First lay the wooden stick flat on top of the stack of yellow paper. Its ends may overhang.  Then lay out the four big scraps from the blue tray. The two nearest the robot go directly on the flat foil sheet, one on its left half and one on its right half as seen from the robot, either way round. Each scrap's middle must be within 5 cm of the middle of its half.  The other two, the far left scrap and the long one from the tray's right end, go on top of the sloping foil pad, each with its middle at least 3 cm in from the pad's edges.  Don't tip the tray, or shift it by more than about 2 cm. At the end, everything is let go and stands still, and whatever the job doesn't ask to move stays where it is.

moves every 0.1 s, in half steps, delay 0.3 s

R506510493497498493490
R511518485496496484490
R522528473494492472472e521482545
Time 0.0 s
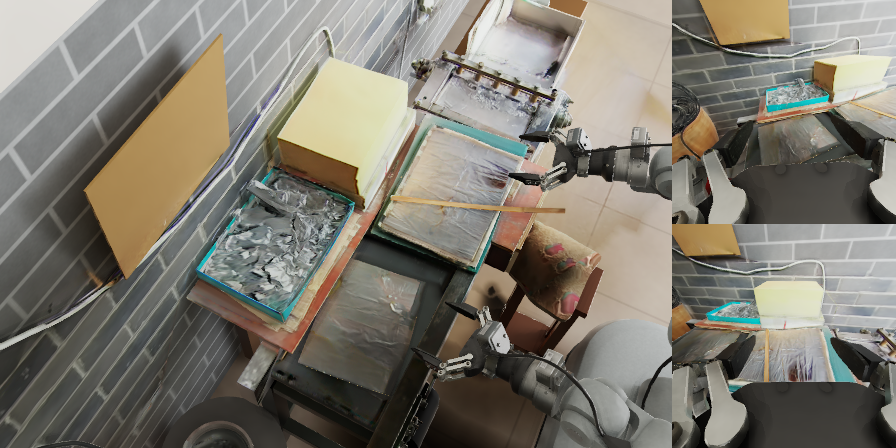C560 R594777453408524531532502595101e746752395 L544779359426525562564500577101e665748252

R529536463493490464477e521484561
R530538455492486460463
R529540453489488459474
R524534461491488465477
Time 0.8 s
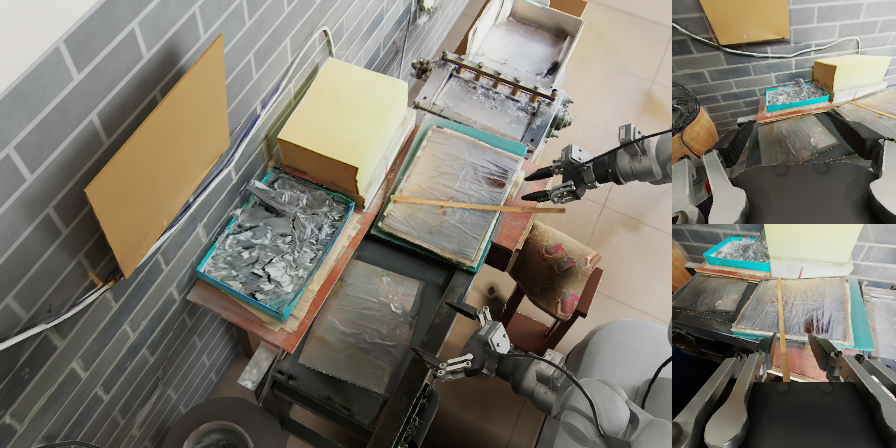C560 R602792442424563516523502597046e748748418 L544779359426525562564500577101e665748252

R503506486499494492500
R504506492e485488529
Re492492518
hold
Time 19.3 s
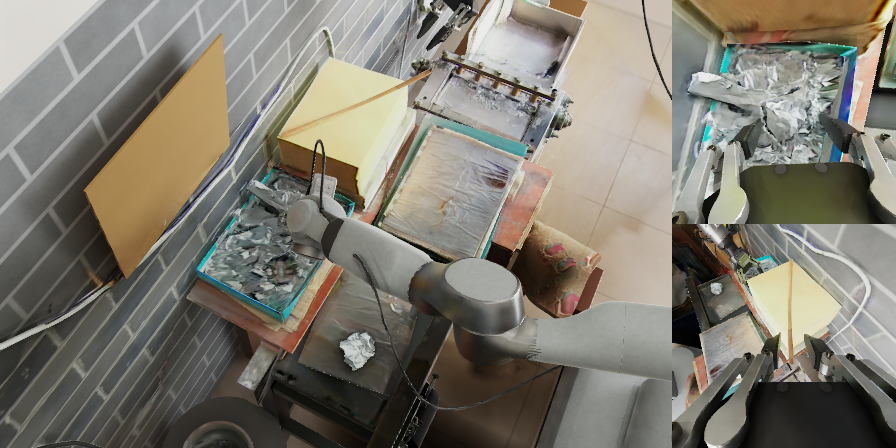C560 R547752502439570464450502587036e675701488 L491814425495588547597516480077e556711332

L496500501500500500460
L498500501500500500460
L500500500500500500460
L500500500500500500460
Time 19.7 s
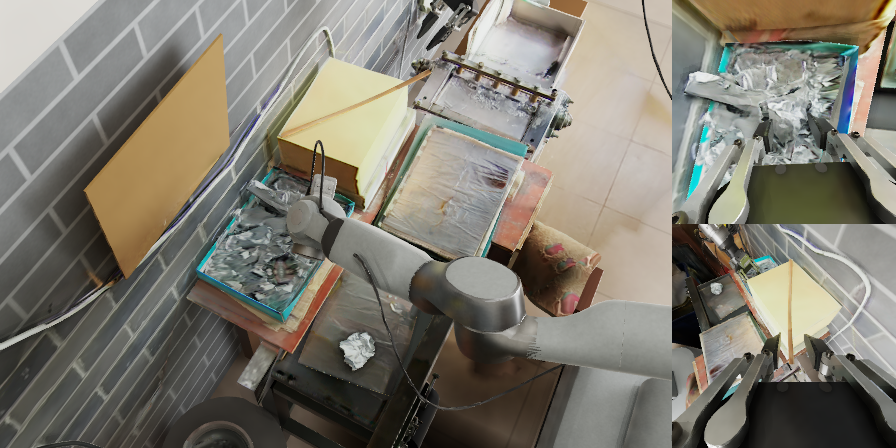C560 R547752502439570464450502587036e675701488 L491815426495588547597516479045e556711333

hold
hold
hold
hold
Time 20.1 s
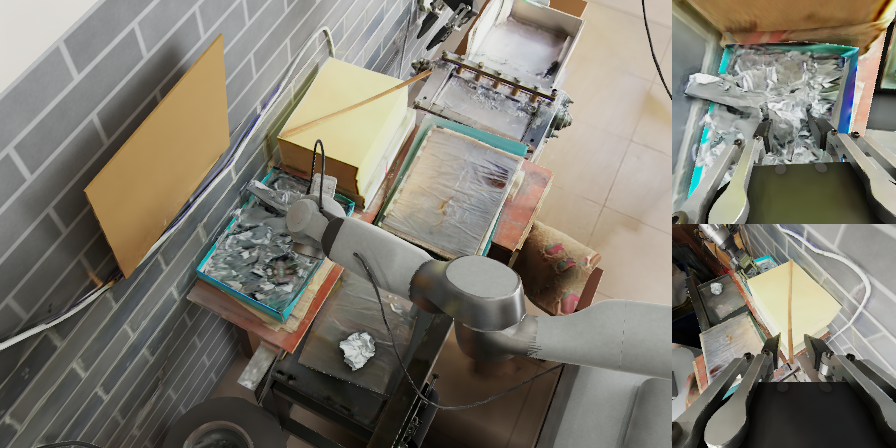C560 R547752502439570464450502587036e675701488 L491815426495588547596516479045e556711332

L501478497
L507456495
L522426490500492500490
L540412487502484499490
L577434465504482499490
L604464442504480499490
L621494423501480497490
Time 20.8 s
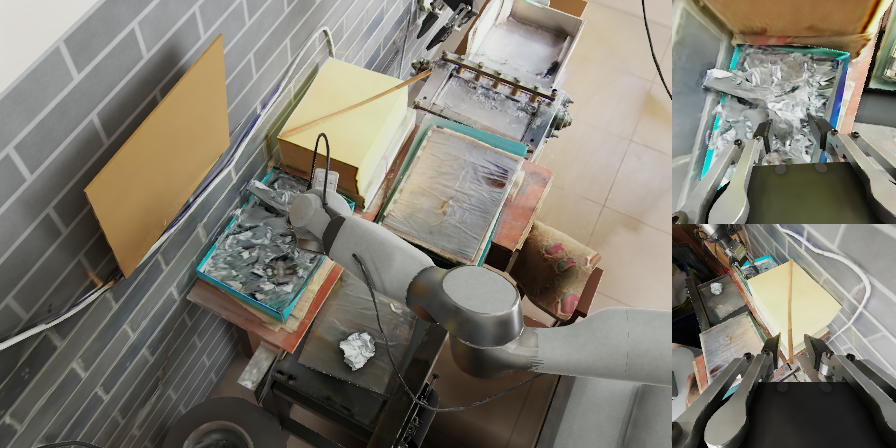C560 R547752502439570464450502587036e675701488 L491806422492589545598516485045e553705323

L624502426503482497490
L619512425503480497490
L614520423503476497490
L589554447501478497490
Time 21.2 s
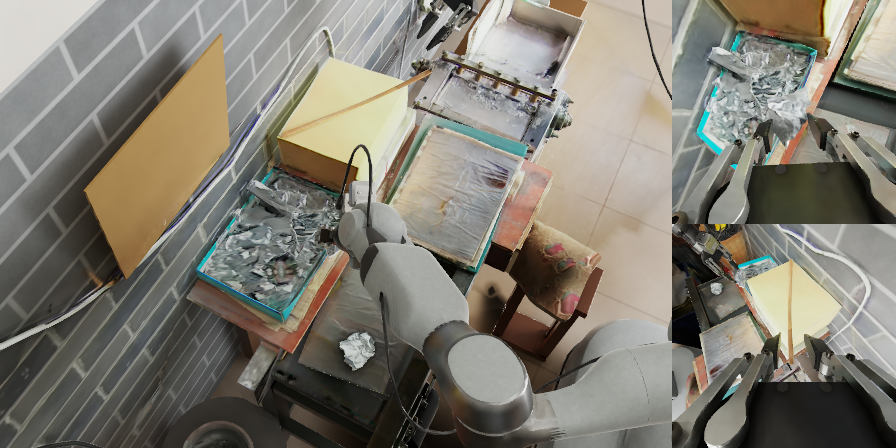C560 R547752502439570464450502587036e675701488 L507800408483588543598518503045e552701298

L566590467499480498490e507534497
L541590485499484498490e500528522
L525572493499492498490
L508548499
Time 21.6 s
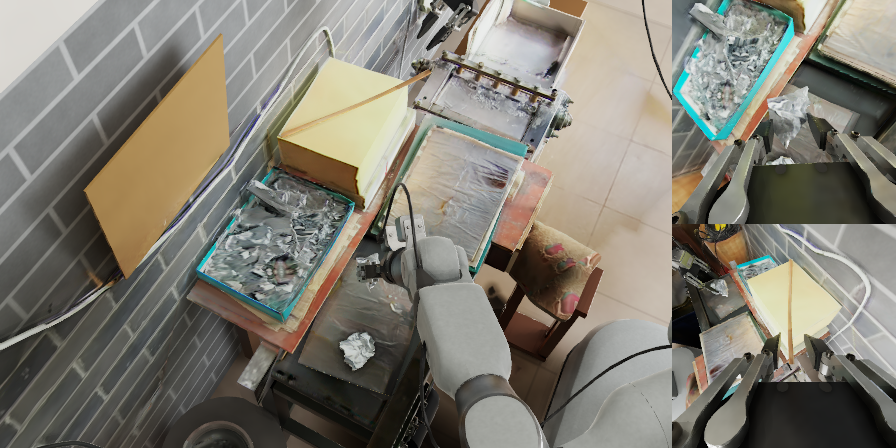C560 R547752502439570464450502587036e675700488 L524808394475588541596517521044e556705284

L501536497
L501522502e488484526
L501516504e487474528
L496504501498500501528
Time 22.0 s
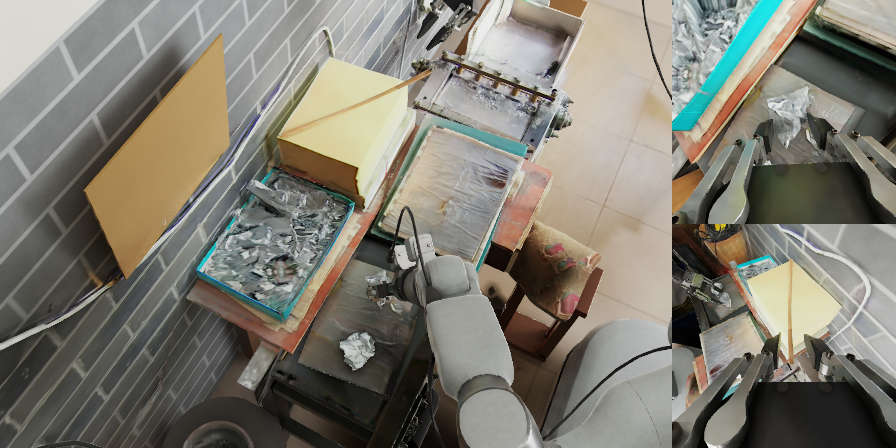C560 R547752502439570464450502587036e675700488 L528821393474588540595516527044e556709288

L496500500498500501528
L499498503500500500525
L501498504500500500509
L501498504
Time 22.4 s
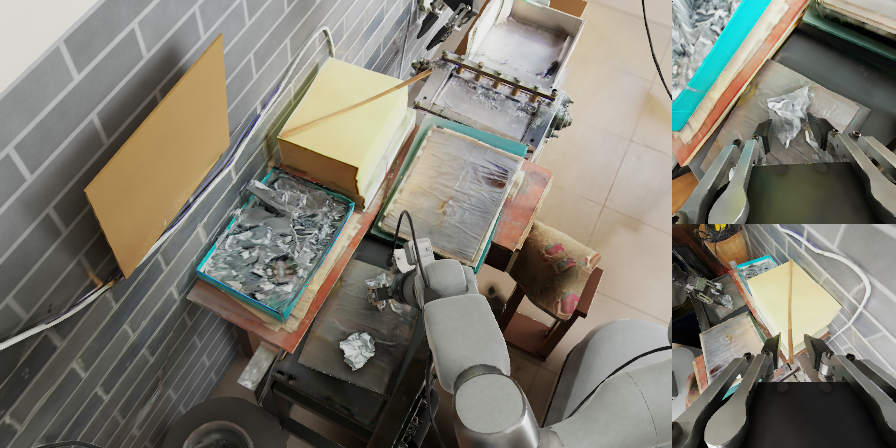C560 R547752502439570464450502587036e675700488 L528824393474588539595516527054e554707290

L501498504
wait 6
L501476497504496500500
L503450497506490500500
L500418506510484498500
L500400522513482500500e497460482
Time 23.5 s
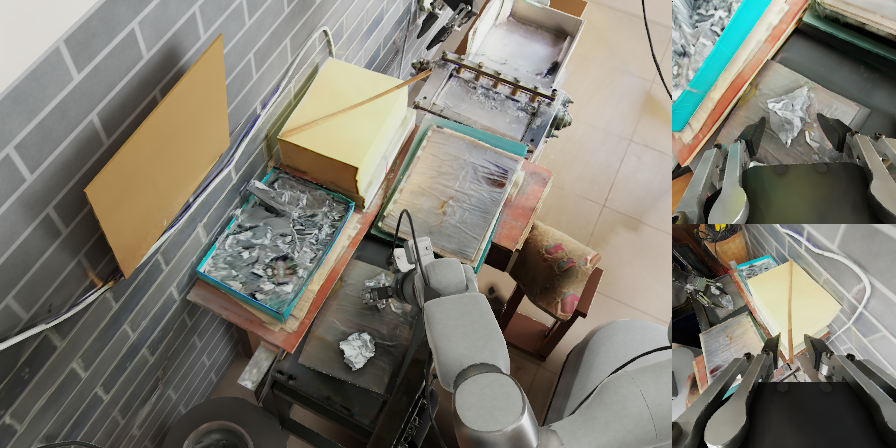C560 R547752502439570464450502587036e675700488 L528823393474588539595516528071e554707290

L476406556517476500493e490468514
L454422581519472499493
L431464601519472499480
L411492606517472500483
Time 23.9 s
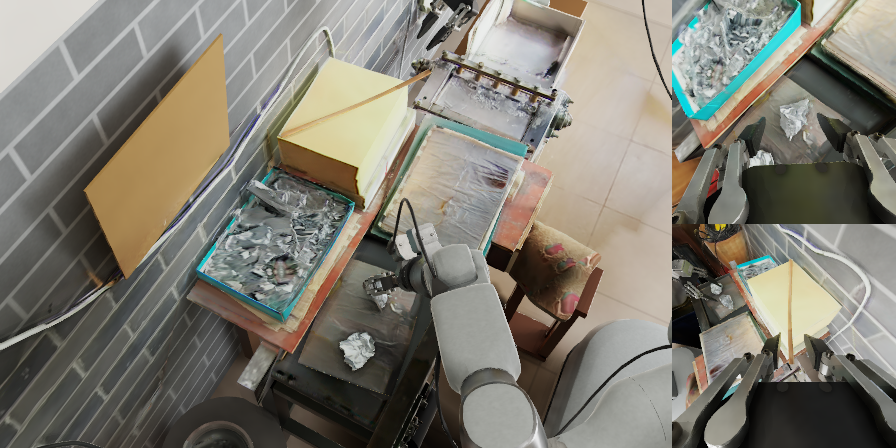C560 R547752502439570464450502587036e675700488 L527806396469585542590512543070e554703289

L406514602515472499474
L403514600515470499483
L407514595515472499480
L415514587515474499488
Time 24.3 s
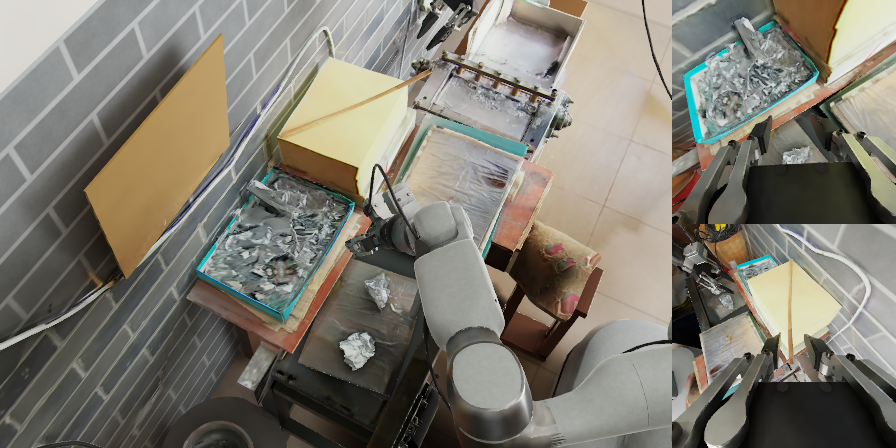C560 R547752502439570464450502587036e675700488 L515801415462581545581505558049e552705301

L430512563511478500492
L447510546506484500500
L464508529504490500500
L473504519504492500500
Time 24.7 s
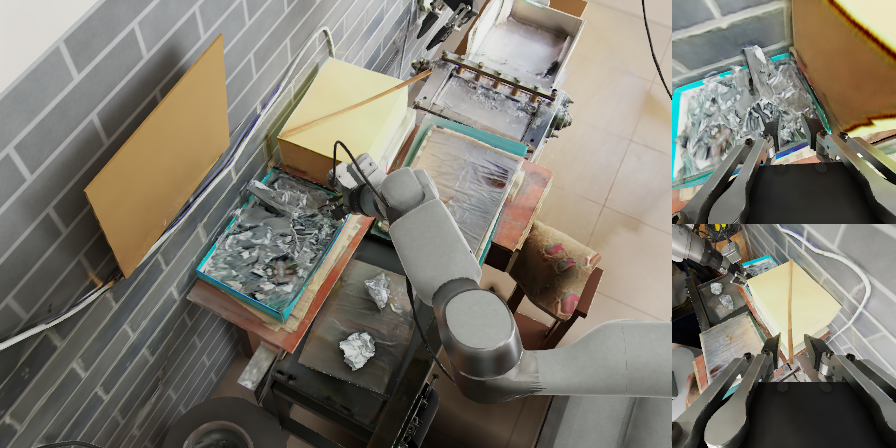C560 R547752502439570464450502587036e675700488 L499804435455577546570498571028e554712321

L485504506
L494502502
hold
hold
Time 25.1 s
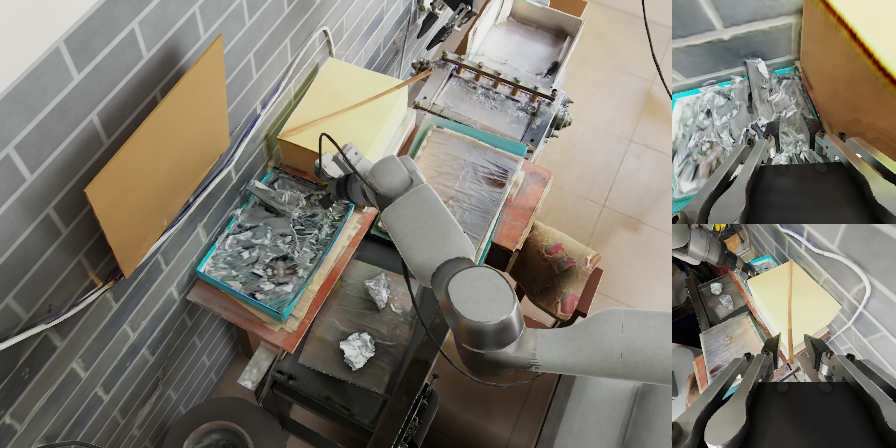C560 R547752502439570464450502587036e675700488 L493804441452575545565496576026e556715330

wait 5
L483518513
L469534526503502501500
L467540519
L468540506499500503500
L475534503
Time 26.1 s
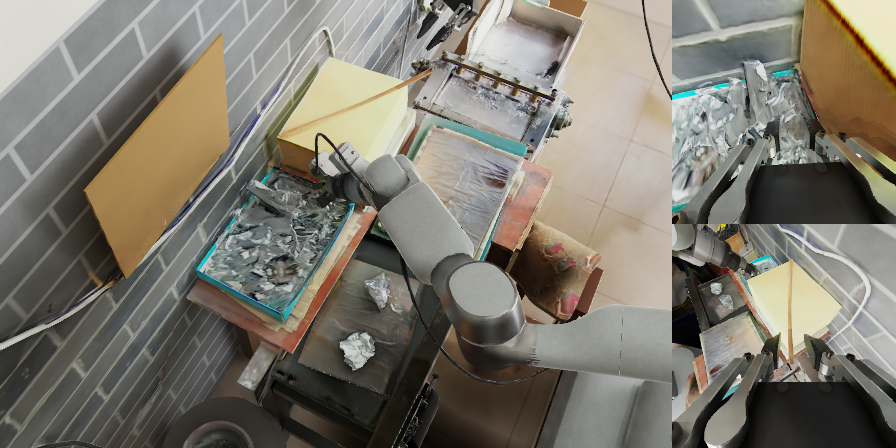C560 R547752502439570464450502587036e675700488 L491806444452574547565494575026e557716333

L485532501
L491520488498506501500
L494510479498514501500
L494508468496518501500
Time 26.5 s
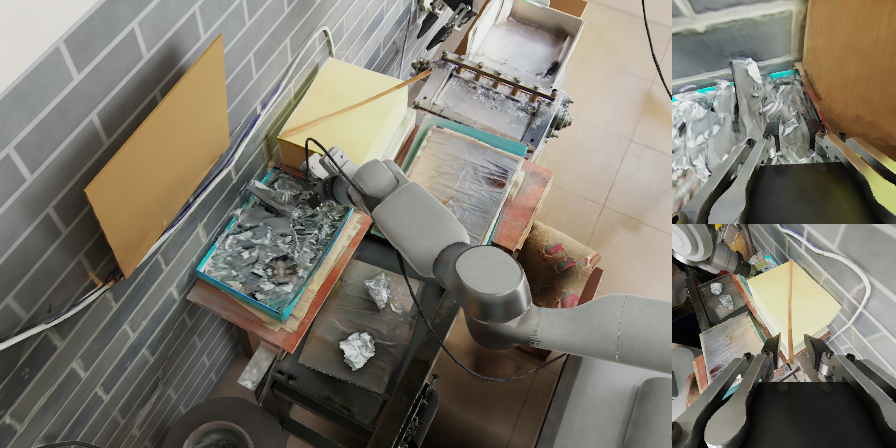C560 R547752502439570464450502587036e675700488 L487813447452574548566494575026e561719340

L496508465496518501500
L500508470496516500500
L498508473496514500500
L499494481497508499500e493498475
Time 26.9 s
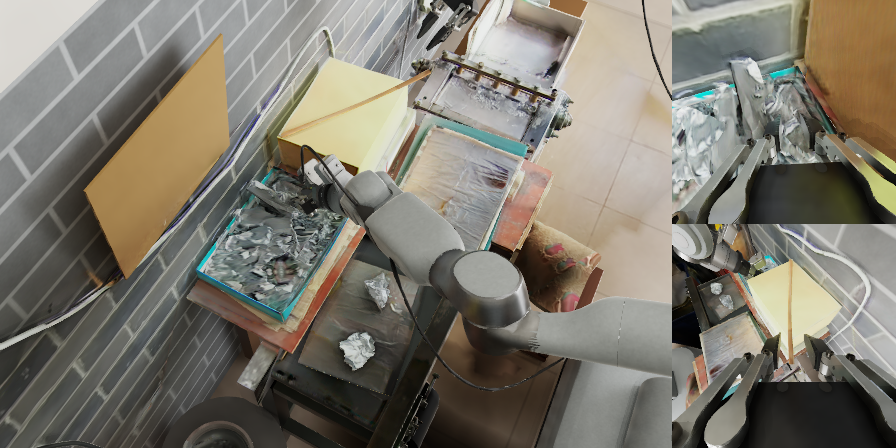C560 R547752502439570464450502587036e675700488 L486814445457573553573494568026e560719338

L499482485e491496476
L505480492499492498518
L509484495501488497518
L513486495502484493538
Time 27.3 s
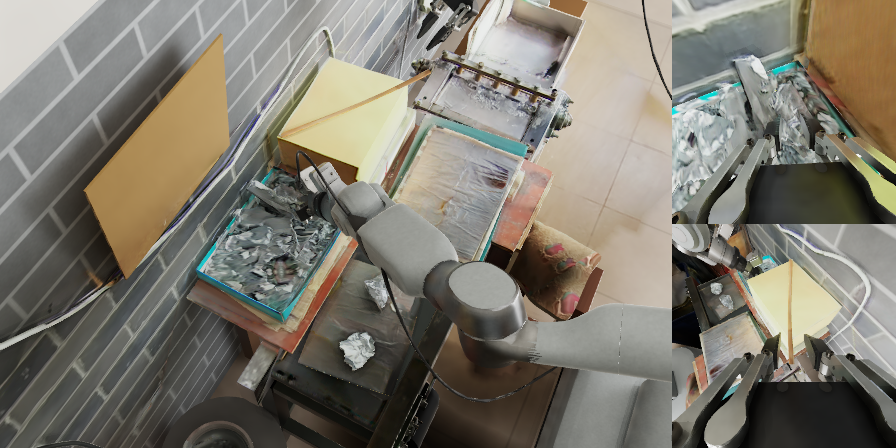C560 R547752502439570464450502587036e675700488 L485813441461574555578495562026e558717333

L510486488500482494528
L511488489500484496532
L511492494500488496519
L507498495501494497511
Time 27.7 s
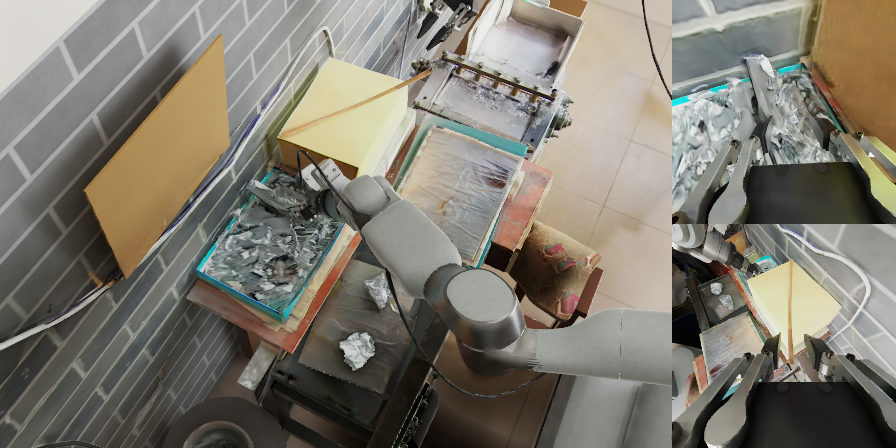C560 R547752502439570464450502587036e675700488 L486810439457575551571493570057e557717330

hold
L500500496
hold
hold
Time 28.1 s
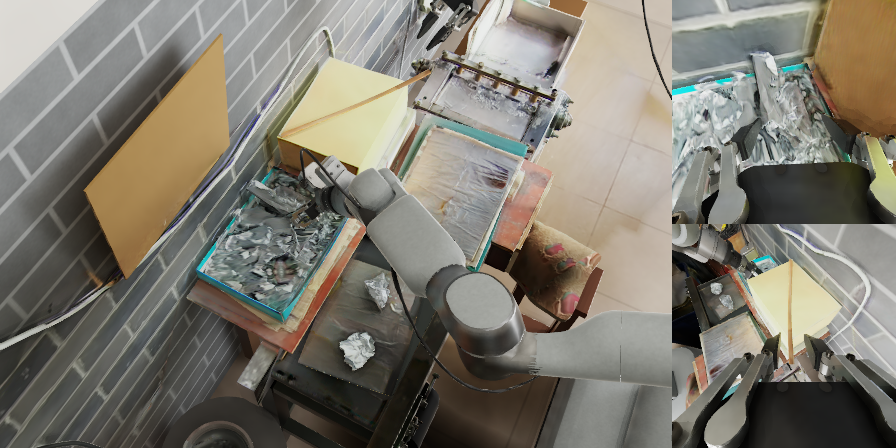C560 R547752502439570464450502587036e675700488 L488809438456576548566491575082e557717329

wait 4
L490512508
L483520513501502502500
L483526511
L485524506
L487518505
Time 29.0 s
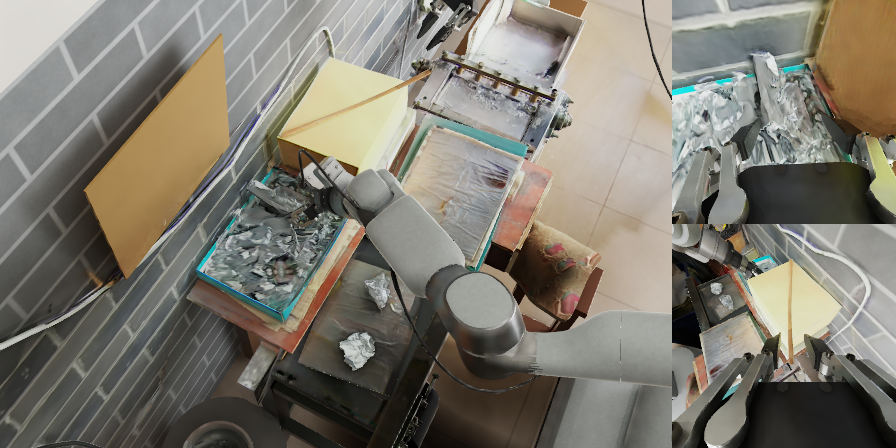C560 R547752502439570464450502587036e675700488 L487809439456575549566491574082e557718330

L491516505
L493518505
L493518505
L493516505
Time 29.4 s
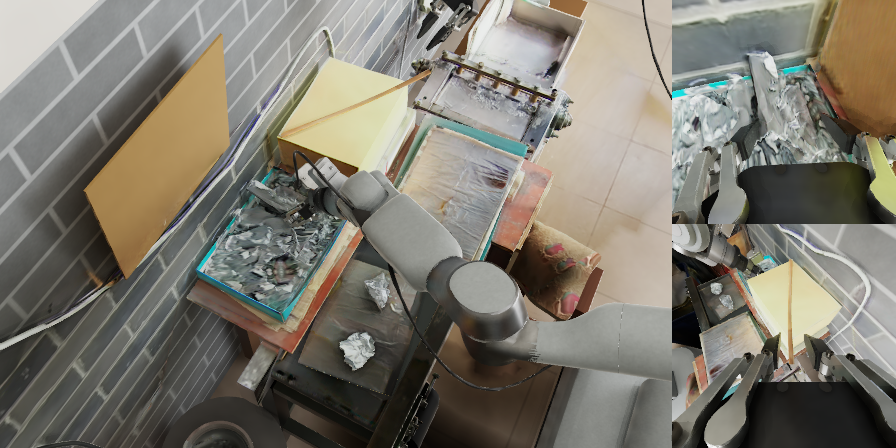C560 R547752502439570464450502587036e675700488 L484813441456575549566491574082e560720336

L495514504
L499508503500500500460
L500504500500502500460
L500504500500502500460
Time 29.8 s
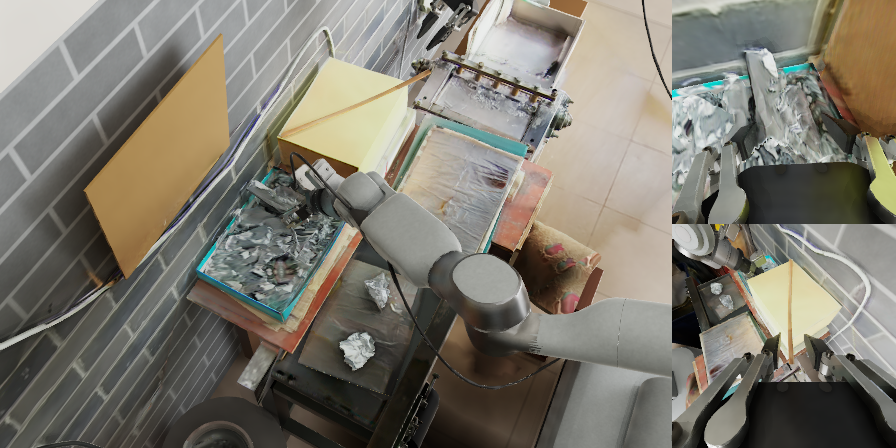C560 R547752502439570464450502587036e675700488 L483815442456575549566491574082e561721339

L499504496498500501460
L499502496498500501460
L502502499500500500460
hold
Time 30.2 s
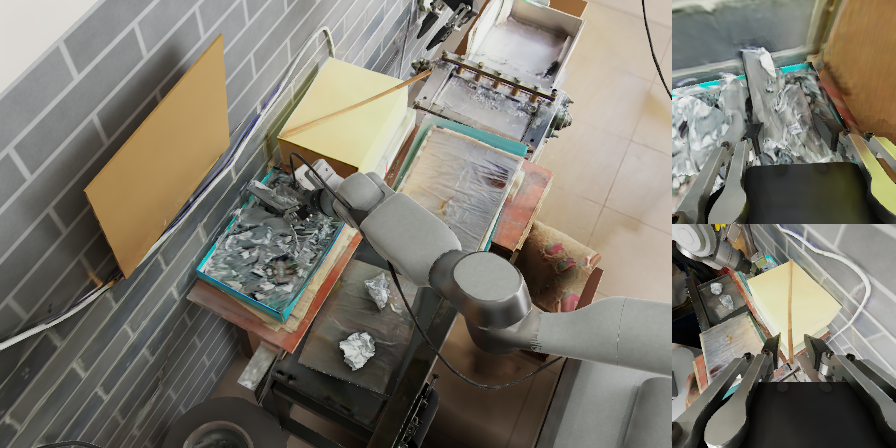C560 R547752502439570464450502587036e675700488 L483816442456575549567490574062e561721339

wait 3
L507482495
L513462489
L528438479
L545422472504502499490
L577424465507504497490
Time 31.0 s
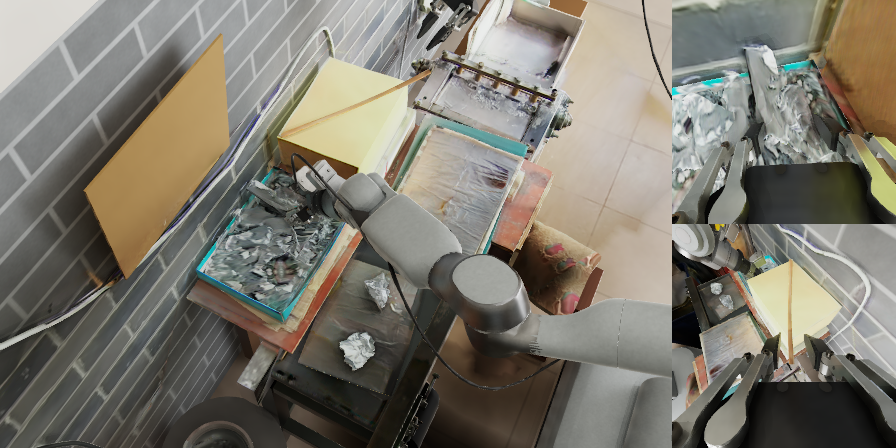C560 R547752502439570464450502587036e675700488 L484814440455576548566492575061e559719334

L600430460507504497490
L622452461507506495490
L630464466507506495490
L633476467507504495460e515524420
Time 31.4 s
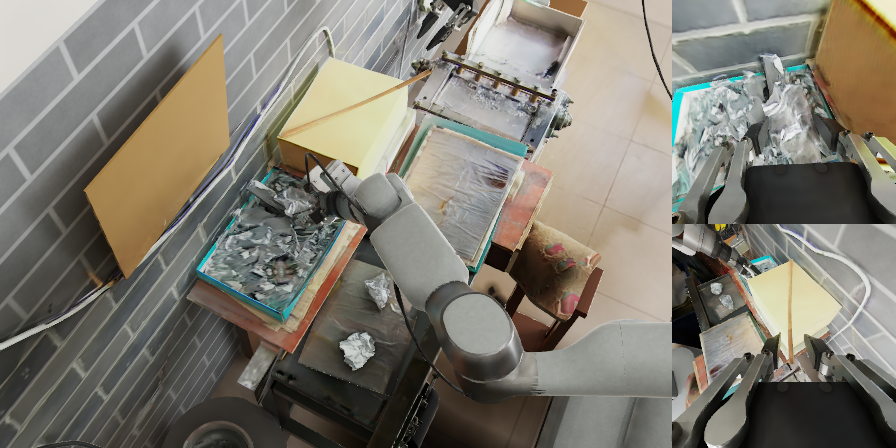C560 R547752502439570464450502587036e675700488 L495801430456575549565490575061e555715316

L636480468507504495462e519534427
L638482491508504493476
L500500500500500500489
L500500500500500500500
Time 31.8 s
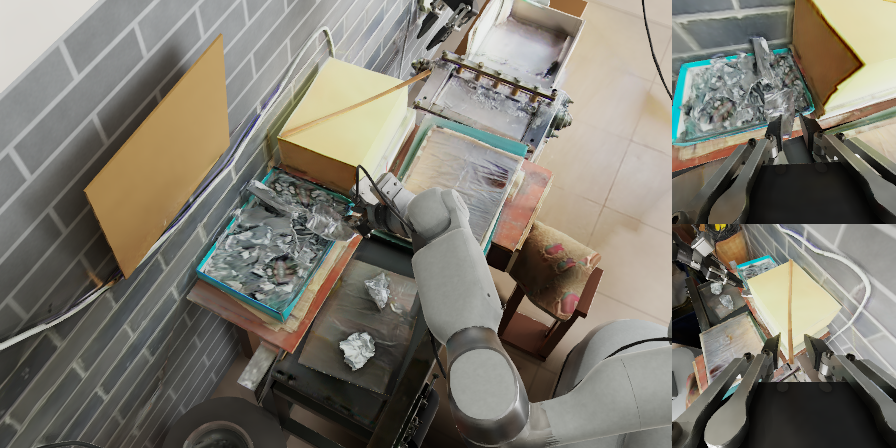C560 R547752502439570464450502587036e675700488 L516796423458574552566486574018e555716301

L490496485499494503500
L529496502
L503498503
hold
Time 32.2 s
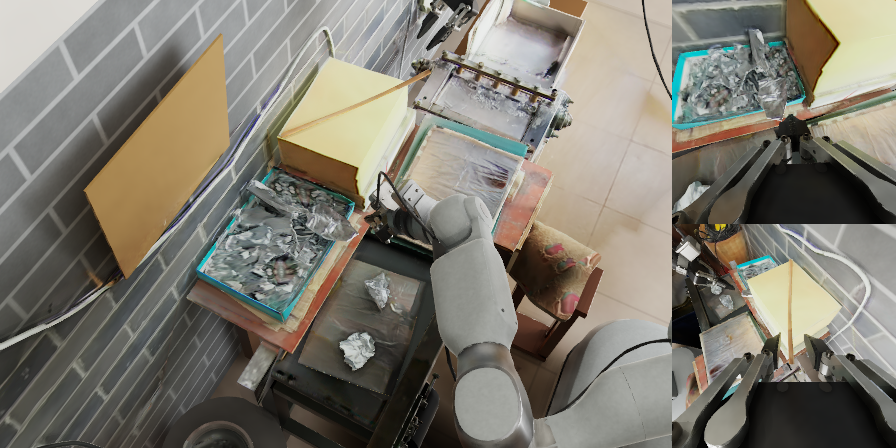C560 R547752502439570464450502587036e675700488 L523796421458574553566485574000e556718297

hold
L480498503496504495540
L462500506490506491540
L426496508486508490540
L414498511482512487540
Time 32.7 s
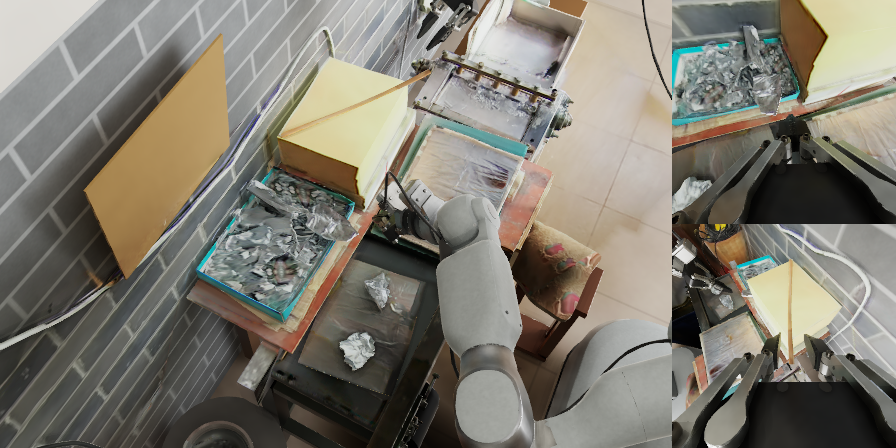C560 R547752502439570464450502587036e675700488 L526797421462576553568484572007e556717298

L417498506484508491540
L430498503487504494531
L458504501492504495516e486450544
L466502500494502496505e488446537
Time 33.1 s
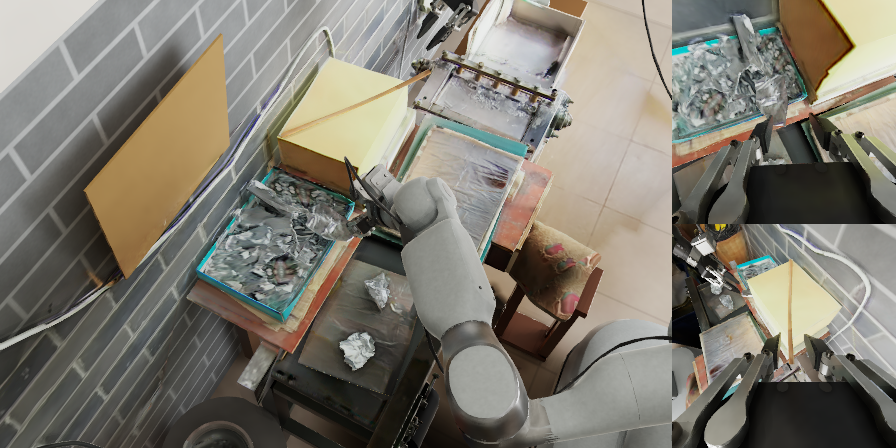C560 R547752502439570464450502587036e675700488 L515797423472583547572485568058e554713304

L473498495494500502500
L486498497
L498500501
hold
